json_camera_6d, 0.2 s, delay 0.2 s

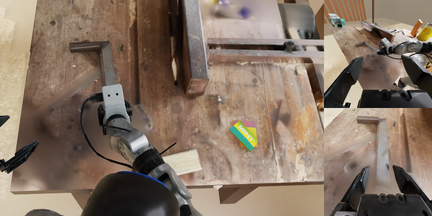R -132 -9 933, -23 -43 87, 97 -16 17, 51. L -279 47 678, 61 -51 60, 77 56 -30, 82. Camera 857, 9 -44 -89
{"right": {"position": [-0.132, -0.009, 0.933], "rotation": [-0.068, -0.887, -0.457, 0.972, -0.163, 0.171], "gripper": 0.051}, "left": {"position": [-0.279, 0.047, 0.678], "rotation": [0.185, -0.650, -0.738, 0.772, 0.560, -0.300], "gripper": 0.082}}

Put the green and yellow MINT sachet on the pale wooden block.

{"right": {"position": [-0.081, -0.018, 0.892], "rotation": [-0.123, -0.902, -0.415, 0.954, -0.223, 0.200], "gripper": 0.053}, "left": {"position": [-0.279, 0.047, 0.678], "rotation": [0.185, -0.650, -0.737, 0.772, 0.560, -0.300], "gripper": 0.082}}
